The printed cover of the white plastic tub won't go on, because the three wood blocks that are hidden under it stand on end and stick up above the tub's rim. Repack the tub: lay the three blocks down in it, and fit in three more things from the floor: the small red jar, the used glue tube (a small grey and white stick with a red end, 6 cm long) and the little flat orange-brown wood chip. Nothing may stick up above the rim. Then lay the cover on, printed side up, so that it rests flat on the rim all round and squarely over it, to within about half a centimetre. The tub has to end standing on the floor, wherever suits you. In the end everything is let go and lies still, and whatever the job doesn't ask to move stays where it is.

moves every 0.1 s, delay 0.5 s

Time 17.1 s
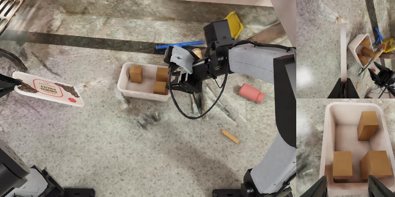C559 R510665365427566519520494598045 L419632343546575548550434556005

R491494500498498504500
R491493500499498504500
R491493500499498504500
R491493500499498504500
R492494500499498504500
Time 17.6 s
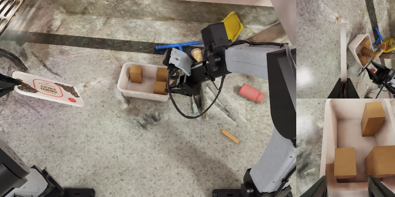C559 R510669365428568515521500598045 L419632343546575548550434556005

R495496500499499503500
R498499499
hold
hold
hold
hold
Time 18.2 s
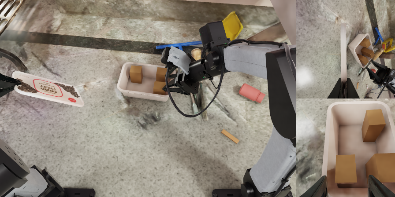C559 R508667365426565514519501598045 L419632343546575548550434556005

R497503500
R494505500
R492507501
R492509502
R494509503
R495510503
R497510503
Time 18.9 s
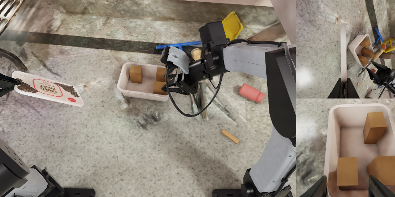C559 R507667365425565513519502598045 L419632343545575548550434556005

R498510502
R500509502500502498500
R501509501500502497500
R503510500500502497500
R503510500501502497500
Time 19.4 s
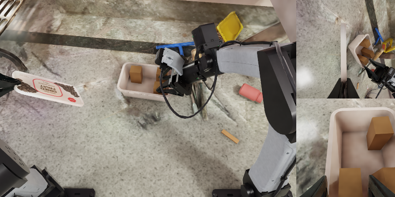C559 R503669365424564512518503598045 L419632343545575548550434556005

R504510501501502497490
R505512500500502497490
R505512499500502497491
R505511498500502497500
R505509498500502497500
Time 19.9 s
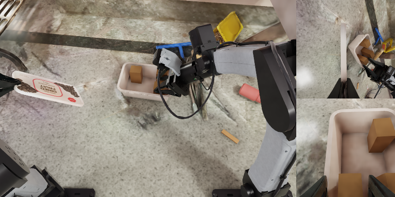C559 R502670365423563512518503598045 L419632343545575548550434556005

R505509499500502497500
R505508499500502497500
R505508499500501497500
R504507499500501497500
R503505500
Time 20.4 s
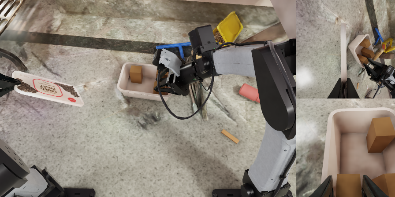C559 R502671366423563512518503598033 L419632343545575548550434556005

R502504500
R501502500
hold
R500500500500500500484
R500500500500500500484
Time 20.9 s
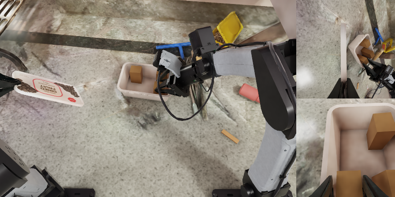C559 R502672366425564513519503598033 L419632343545575548550434556005

R500500500500500500491
R500500500500500500492
R498492500499500494492
R497484501498500488490
R495483501496500481490
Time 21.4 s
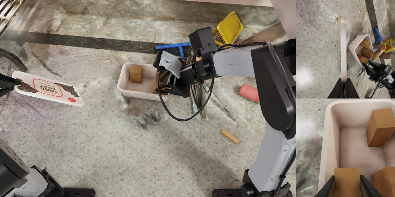C559 R503673366425565513520503598026 L419632343545575548550434556005

R495483502495500477490
R497488501494501474490
R500497499492502472490
R503504496490502471490
R505505494490503470490
R506503494491503470490
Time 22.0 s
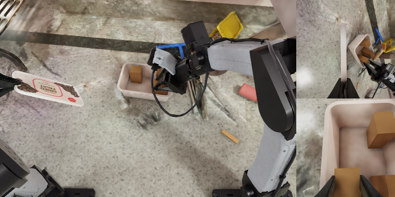C559 R500670366433573512519502598026 L419632343545575548550434556005

R507501495492503470490
R507502495492503470490
R508503495492504470490
R511502493493504478490
R512501492494503478490
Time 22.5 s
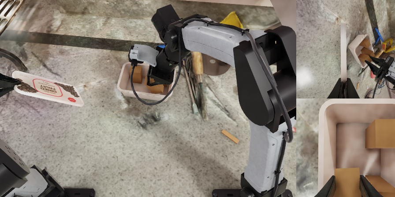C559 R496669368459591506517501598026 L419632343545575548550434556005

R512499491494503476490
R507499496494502473490
R506501494494502472490
R510500489493502477490
R517496487494503483490
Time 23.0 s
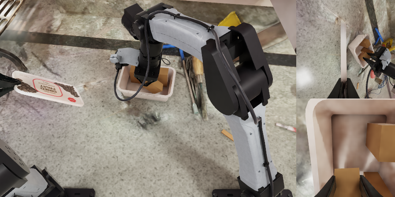C559 R494671369488599501518501598026 L419632343545575548550434556005

R518491488496503489490
R514489492498502493490
R510490496499501496490
R508490497499501497490
R506490498
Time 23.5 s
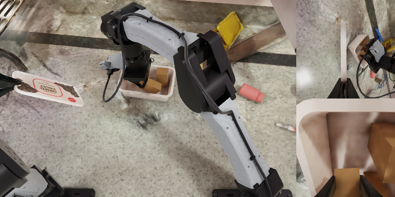C559 R491675370513599497518500598026 L419632343545575548550434556005

R504492499
R503496499
R502498500
R501498501
hold
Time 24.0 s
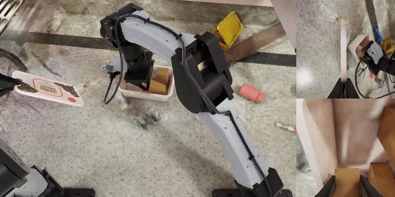C559 R494674368519598494519502598026 L419632343545575548550434556005

hold
hold
R499498500
hold
hold
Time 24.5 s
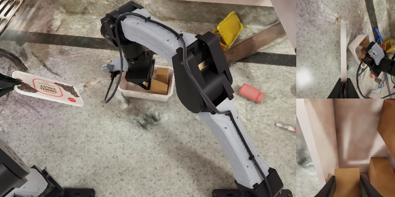C559 R495673367521598494520502598026 L419632343545575548550434556005

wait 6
R501500500
R503502500
R503506500
R502508501
R501509502
R501509502
R501508501
R501507501
R501505501
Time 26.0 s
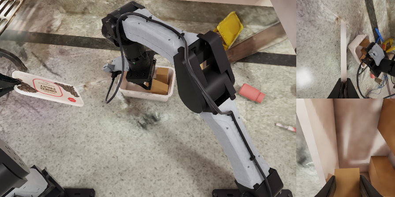C559 R496673367520598494520502598026 L419632343545575548550434556005

R501503502
R501502501
hold
R501501500500499499514
R501502500500499499508
